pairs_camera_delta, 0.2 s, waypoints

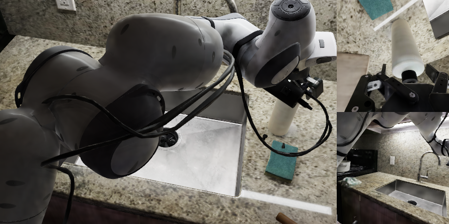R 340 -64 939, 33 39 86, -65 -56 51, 87. Camera 807, 0 -68 -74

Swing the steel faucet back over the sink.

position x=-39 y=+2 z=-42 rotation rx=-0.2 ry=+0.0 rz=-0.6 grip=+2
